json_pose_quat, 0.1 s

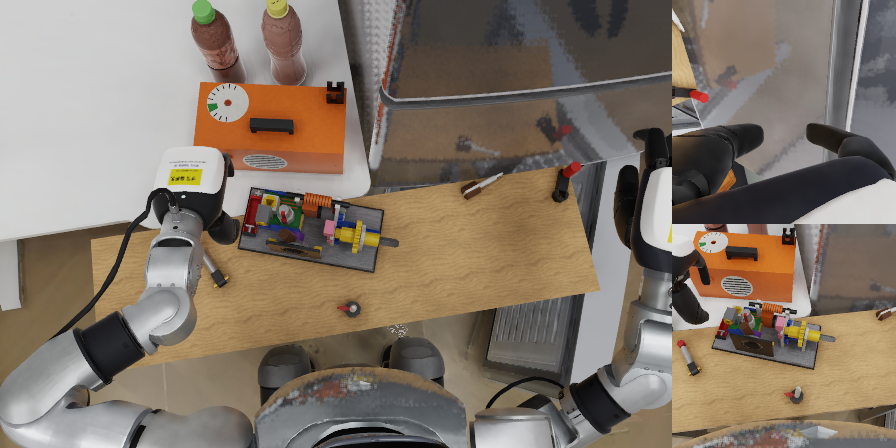R 318 -363 281, 80 -5 -60, 60 1 80, 37, tips -19 96 190, -19 147 197, -18 100 111, -38 101 108, -57 106 101. L 330 176 123, 7 -25 -97, 100 8 5, 68, tips 10 82 196, 11 166 200, 12 102 112, 31 108 109, 49 113 101. Camera 117 22 891, 21 -1 -98, -5 -100 0
{"right": {"position": [0.318, -0.363, 0.281], "rotation": [0.332, 0.635, 0.630, 0.299], "gripper": 0.037, "thumb": [-0.019, 0.096, 0.190], "index": [-0.019, 0.147, 0.197], "middle": [-0.018, 0.100, 0.111], "ring": [-0.038, 0.101, 0.108], "little": [-0.057, 0.106, 0.101]}, "left": {"position": [0.330, 0.176, 0.123], "rotation": [0.111, 0.675, 0.726, -0.071], "gripper": 0.068, "thumb": [0.010, 0.082, 0.196], "index": [0.011, 0.166, 0.200], "middle": [0.012, 0.102, 0.112], "ring": [0.031, 0.108, 0.109], "little": [0.049, 0.113, 0.101]}}

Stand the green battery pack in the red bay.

{"right": {"position": [0.318, -0.362, 0.281], "rotation": [0.332, 0.634, 0.630, 0.300], "gripper": 0.040, "thumb": [-0.019, 0.097, 0.190], "ring": [-0.038, 0.101, 0.107]}, "left": {"position": [0.333, 0.204, 0.118], "rotation": [0.107, 0.646, 0.753, -0.063], "gripper": 0.076}}
